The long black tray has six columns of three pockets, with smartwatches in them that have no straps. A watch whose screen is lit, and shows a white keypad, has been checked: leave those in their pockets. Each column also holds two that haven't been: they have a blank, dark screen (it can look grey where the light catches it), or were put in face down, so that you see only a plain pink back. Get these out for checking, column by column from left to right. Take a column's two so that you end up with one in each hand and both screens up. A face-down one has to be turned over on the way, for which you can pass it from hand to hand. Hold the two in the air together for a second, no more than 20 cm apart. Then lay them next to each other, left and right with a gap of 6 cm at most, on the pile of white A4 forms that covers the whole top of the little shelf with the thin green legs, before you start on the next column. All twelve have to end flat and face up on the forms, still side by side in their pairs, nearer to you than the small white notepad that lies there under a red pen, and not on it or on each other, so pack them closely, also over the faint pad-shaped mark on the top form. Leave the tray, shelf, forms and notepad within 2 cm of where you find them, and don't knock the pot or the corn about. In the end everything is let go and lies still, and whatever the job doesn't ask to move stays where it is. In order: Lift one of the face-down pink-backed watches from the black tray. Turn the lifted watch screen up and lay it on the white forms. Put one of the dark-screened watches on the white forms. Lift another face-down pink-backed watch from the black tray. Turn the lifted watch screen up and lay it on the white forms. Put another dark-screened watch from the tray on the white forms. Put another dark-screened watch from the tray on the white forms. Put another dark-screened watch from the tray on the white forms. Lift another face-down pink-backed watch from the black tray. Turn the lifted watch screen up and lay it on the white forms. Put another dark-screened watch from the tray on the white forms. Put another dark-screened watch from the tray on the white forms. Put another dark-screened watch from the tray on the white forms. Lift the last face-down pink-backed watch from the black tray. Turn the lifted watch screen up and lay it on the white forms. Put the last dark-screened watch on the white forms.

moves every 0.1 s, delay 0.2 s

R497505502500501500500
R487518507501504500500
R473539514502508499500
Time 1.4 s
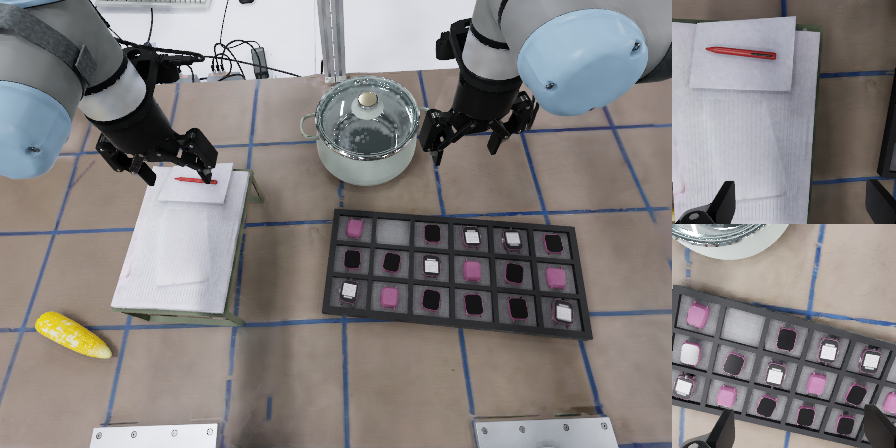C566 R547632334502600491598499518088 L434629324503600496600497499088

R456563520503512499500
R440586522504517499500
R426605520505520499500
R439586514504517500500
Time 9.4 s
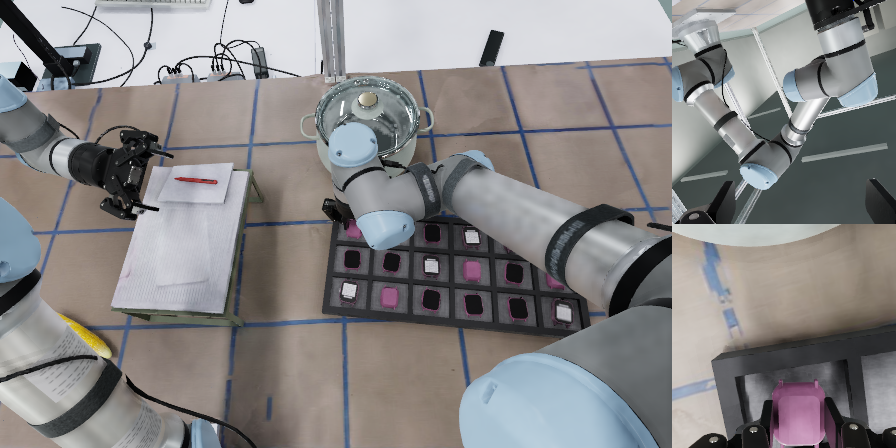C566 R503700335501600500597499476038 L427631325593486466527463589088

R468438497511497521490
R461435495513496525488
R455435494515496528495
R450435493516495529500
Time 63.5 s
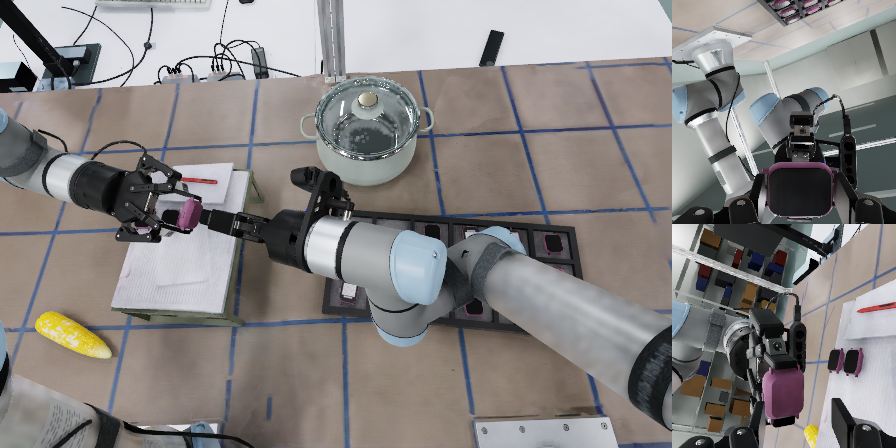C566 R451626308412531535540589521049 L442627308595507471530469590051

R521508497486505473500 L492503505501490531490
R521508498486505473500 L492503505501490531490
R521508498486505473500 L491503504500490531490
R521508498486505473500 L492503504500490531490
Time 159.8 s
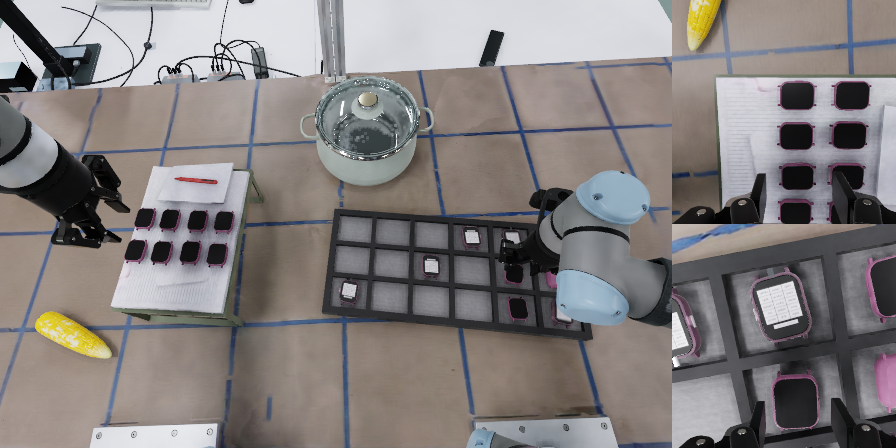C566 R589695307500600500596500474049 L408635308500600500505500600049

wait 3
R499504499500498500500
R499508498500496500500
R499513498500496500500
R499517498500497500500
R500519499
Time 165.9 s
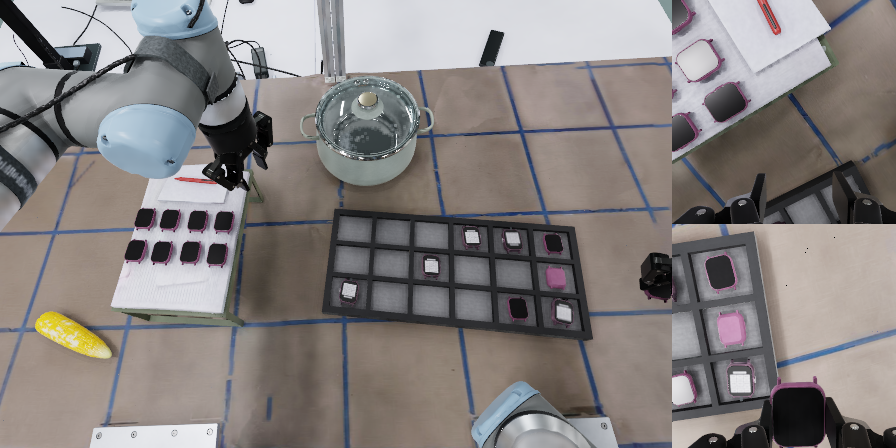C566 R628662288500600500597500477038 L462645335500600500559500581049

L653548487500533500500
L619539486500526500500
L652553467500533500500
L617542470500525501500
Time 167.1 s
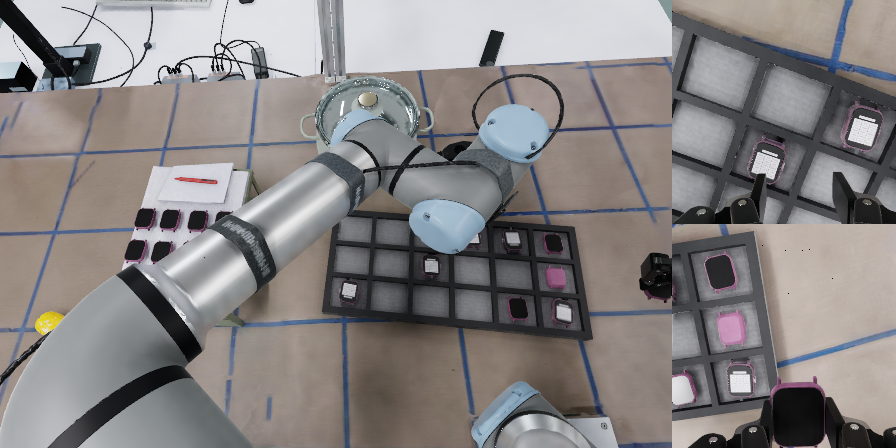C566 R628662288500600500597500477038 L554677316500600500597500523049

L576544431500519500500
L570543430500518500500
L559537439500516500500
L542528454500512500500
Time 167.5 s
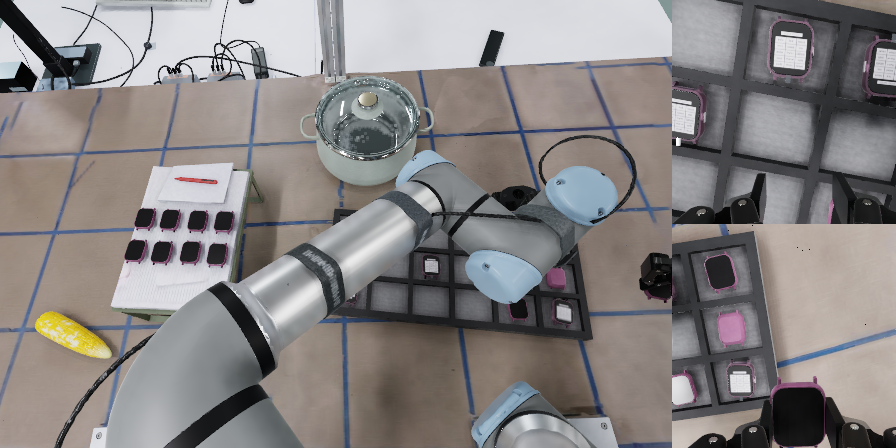C566 R628662288500600500597500477038 L574687300500600500600500507049

L526518471500507500500
L514510484500504500500
L507506492
L503503496
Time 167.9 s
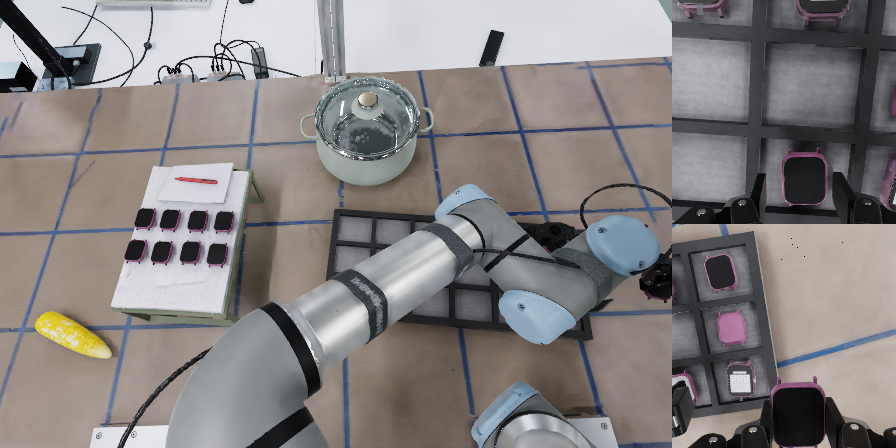C566 R628662288500600500597500477038 L585694288500600500600500496049

L501502498
L501502499
hold
hold
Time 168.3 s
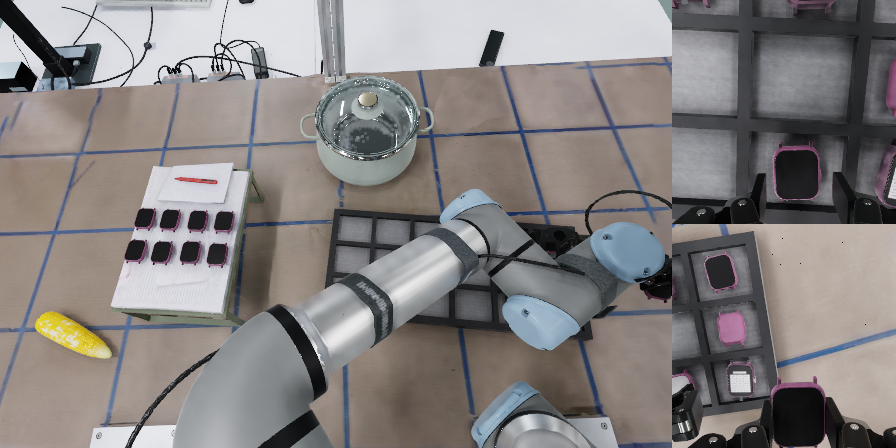C566 R628662288500600500597500477038 L587695287500600500600500495049

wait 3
L499503500500498500500
L498507499500496500500
L498512499500496500500
L498517499500497500500
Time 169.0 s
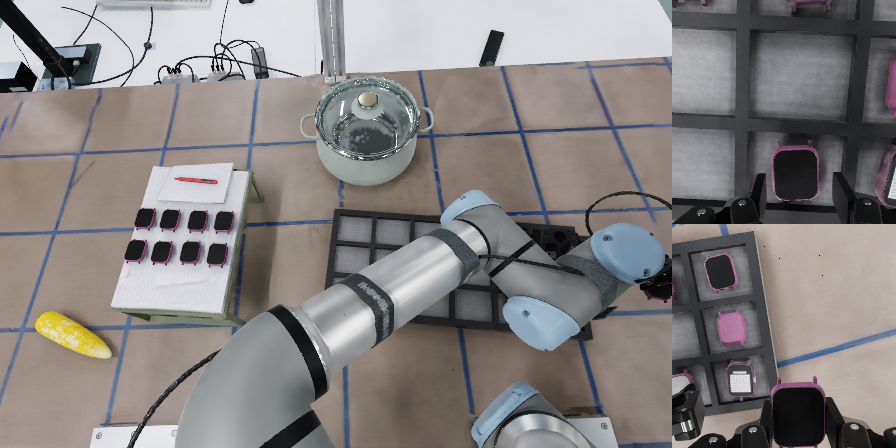C566 R628662288500600500597500477038 L587695287500600500600500495049

L498518499
L499518500
L499514500
L499511500
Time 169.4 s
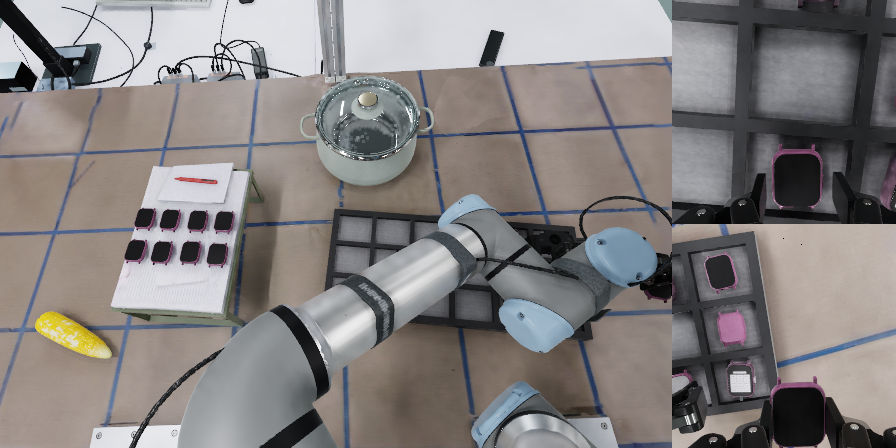C566 R628662288500600500597500477038 L587699287500600500600500498049

L499507500
L499505500
L499503500500500500470
L499502500500500500470
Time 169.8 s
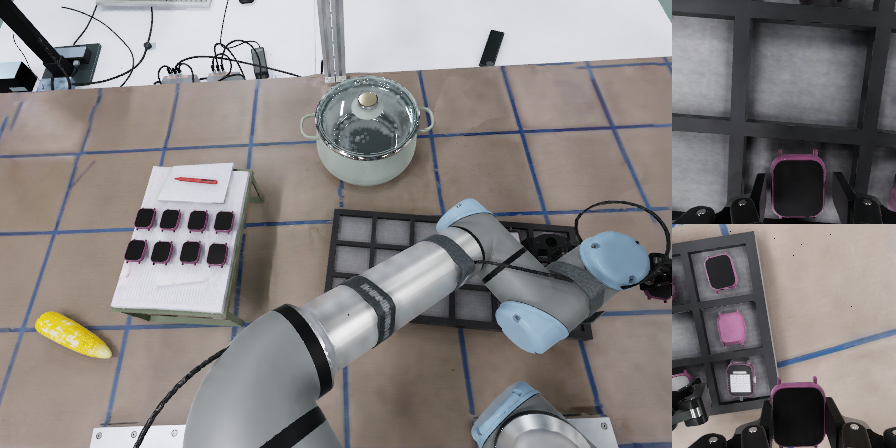C566 R628662288500600500597500477038 L587701287500600500600500498049

L499501500500500500470
hold
L499499500500500500481
L499499500500500500481
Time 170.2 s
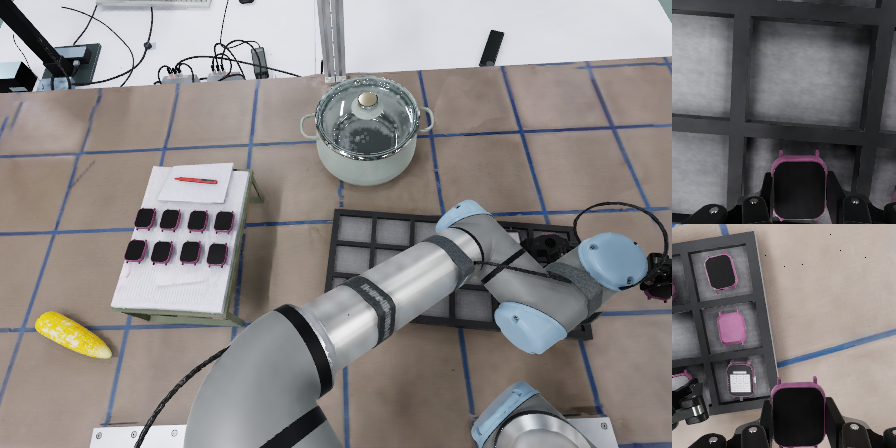C566 R628662288500600500597500477038 L586702286500600500600500498038

L499491500500500500481
L499483500
L499474500
L501465500
L501447501
L500434501
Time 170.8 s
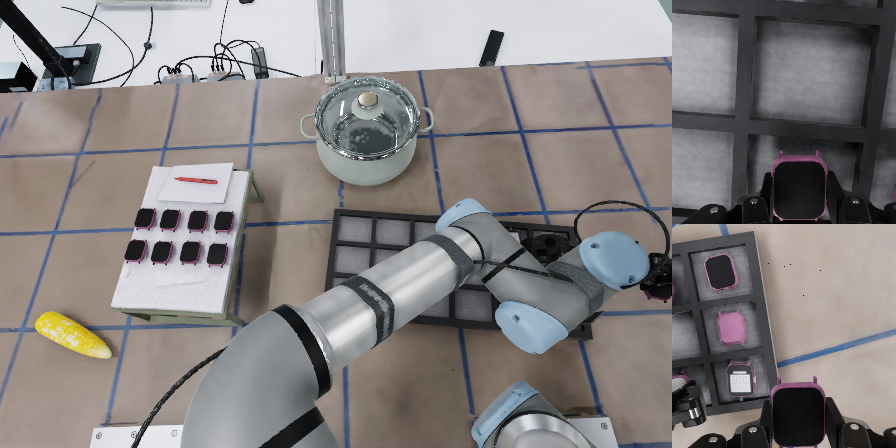C566 R628662288500600500597500477038 L586700286500600500600500498038

L499426501
L497423501
L496431501
L495441501
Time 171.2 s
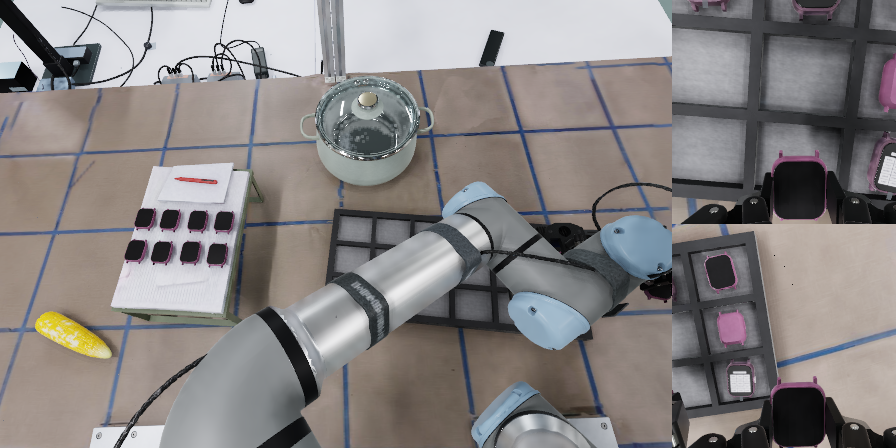C566 R628662288500600500597500477038 L586687286500600500600500498038

L496458501
L498472501
L499482501
L500489500
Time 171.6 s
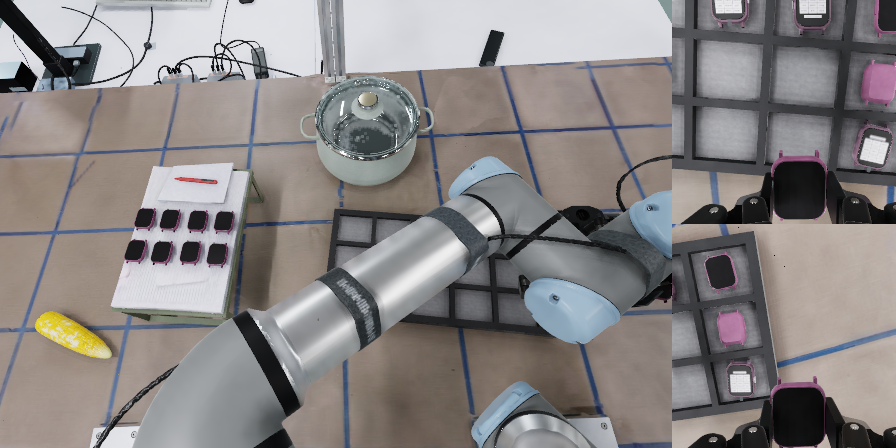C566 R628662288500600500597500477038 L585674287500600500600500498038

L500492500
L500494500
L500495500
L500496500
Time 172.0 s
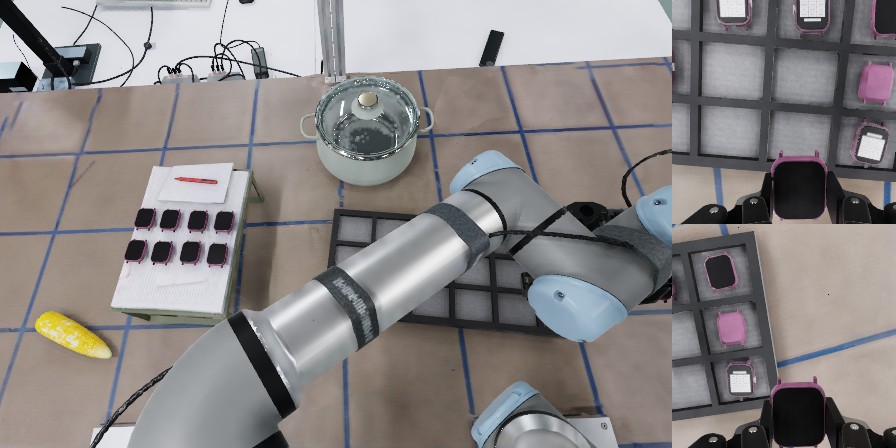C566 R628662288500600500597500477038 L585671287500600500600500498038

L500498500
hold
hold
hold
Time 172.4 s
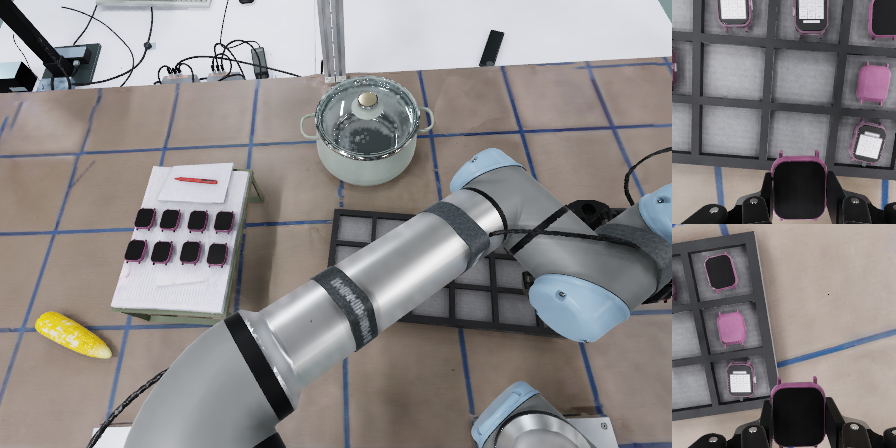C566 R628662288500600500597500477038 L585670287500600500600500498038

hold
hold
hold
hold
hold
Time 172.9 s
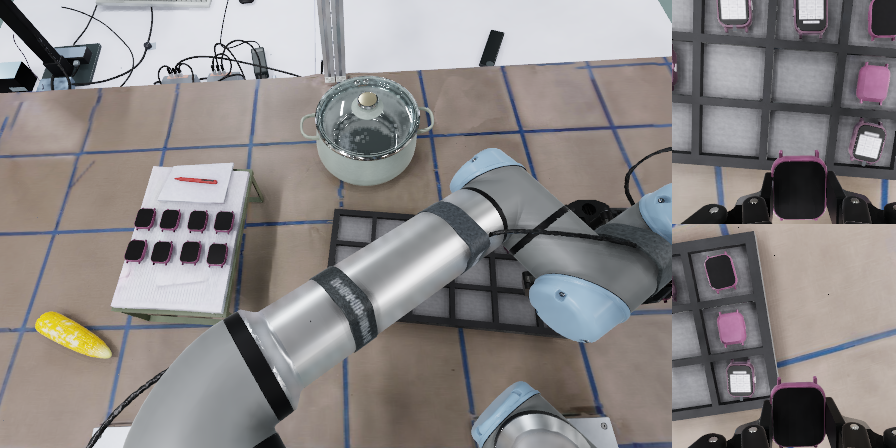C566 R628662288500600500597500477038 L585670287500600500600500498038

hold
hold
hold
hold
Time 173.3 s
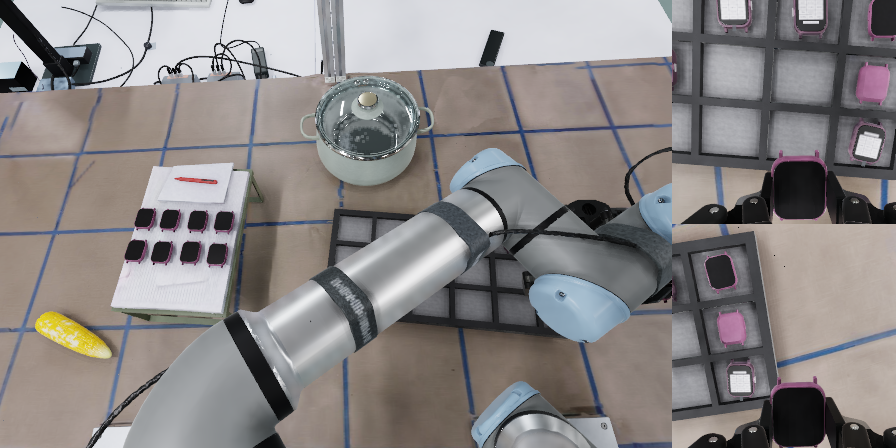C566 R628662288500600500597500477038 L585670287500600500600500498038

hold
hold
L495499505
L482495520
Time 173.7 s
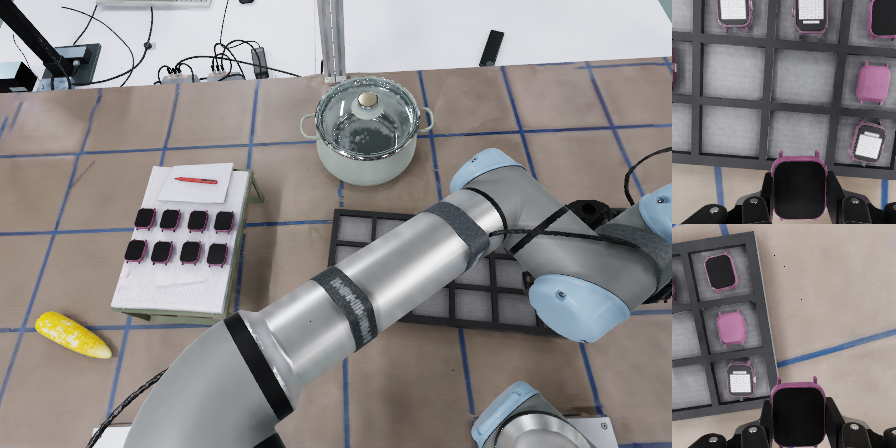C566 R628662288500600500597500477038 L585670287500600500600500498038

L460489541
L432481566
L400473587
L413477573
L387473581
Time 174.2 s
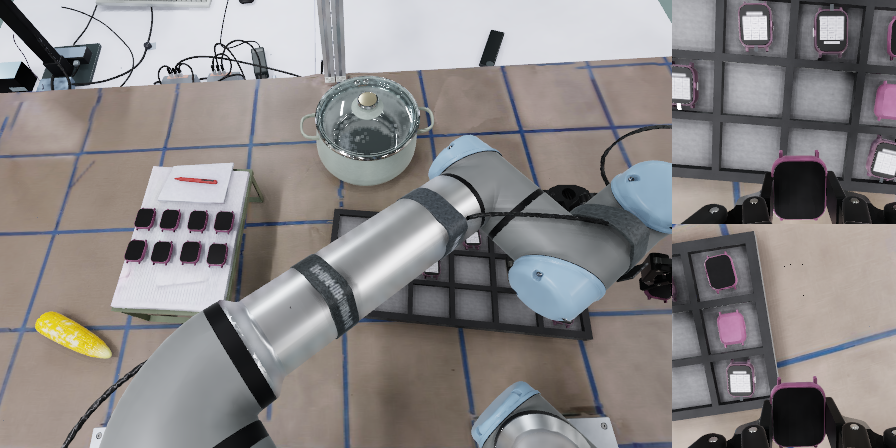C566 R628662288500600500597500477038 L576668295500600500600500498038

L414480559
L383476567
L408481550
L372478557
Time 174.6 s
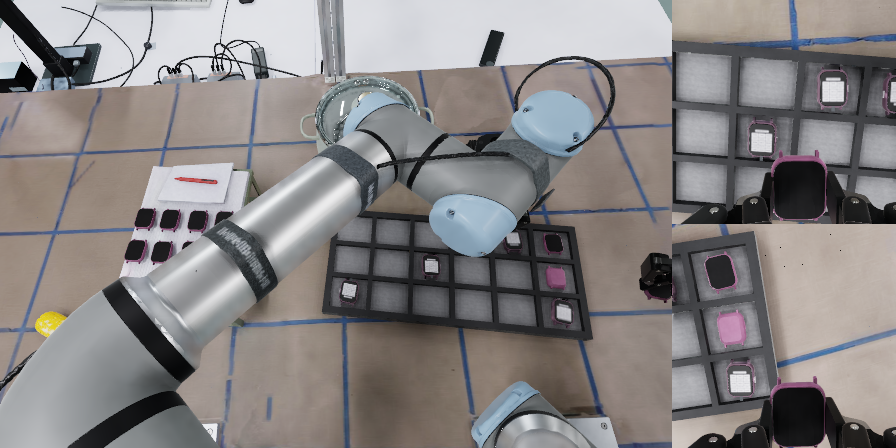C566 R628662288500600500597500477038 L552663314500600500600500498038

L399483542
L362480544500501500490
L392485531
L356484529
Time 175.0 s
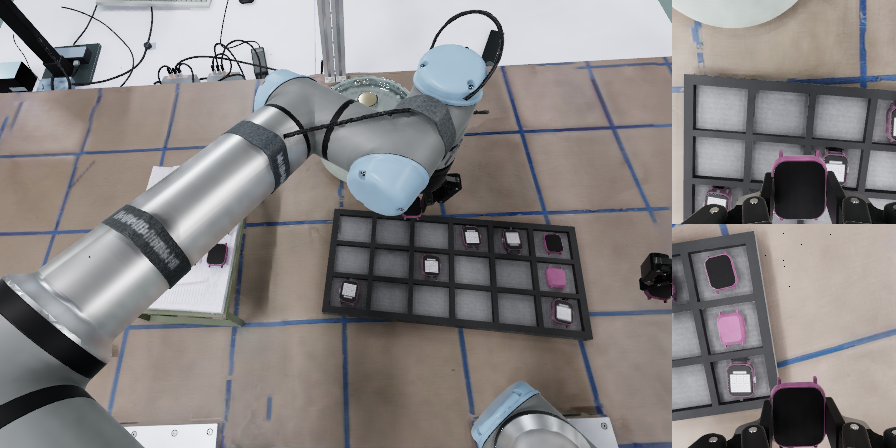C566 R628662288500600500597500477038 L526659327500600499600500498038

L388488519
L355488511
L389491505
L359492494
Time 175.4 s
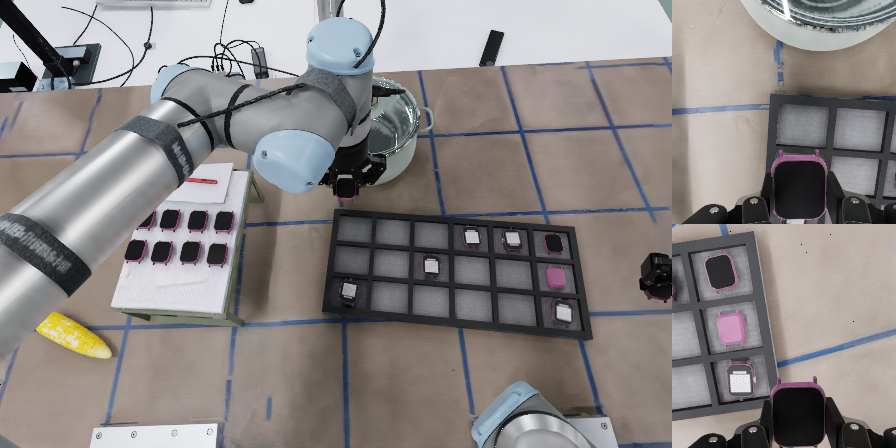C566 R628662288500600500597500477038 L495656334500600499600500497038

L393494492
L368497478501501500490
L400499479
L380503464
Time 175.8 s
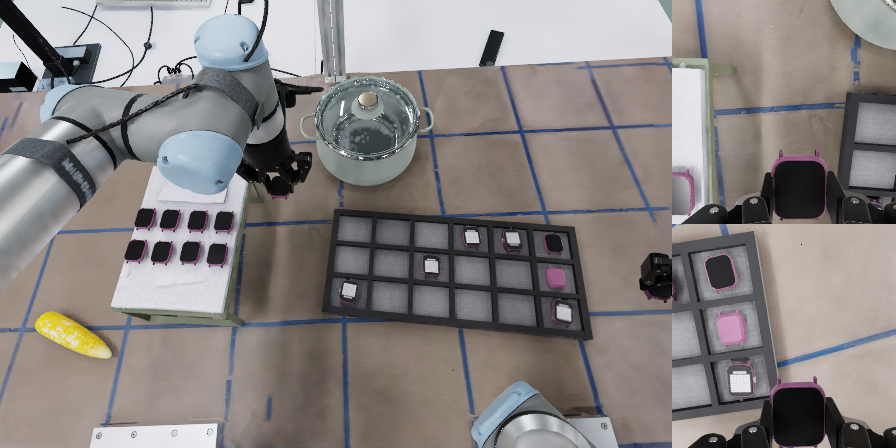C566 R628662288500600500597500477038 L465654334500600499600500497038

L370507448
L395507455
L392511442
L398516433
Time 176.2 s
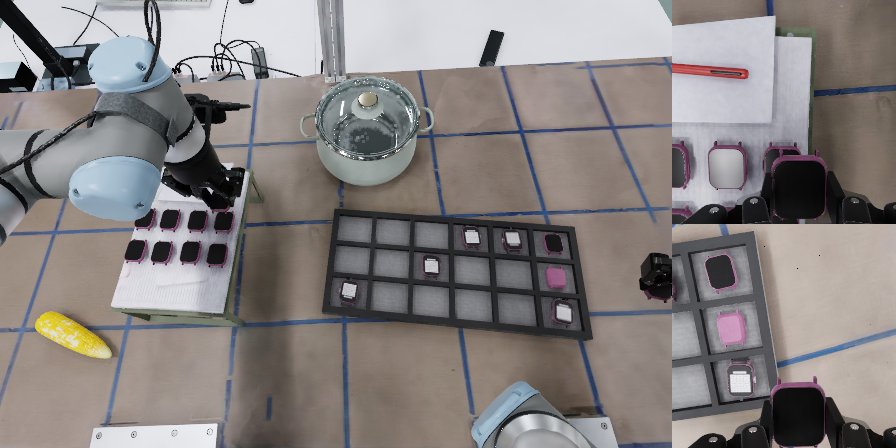C566 R628662288500600500597500477038 L436655327500600499600500496038

L402520425500501500490
L412523422
L428524427
L446521438
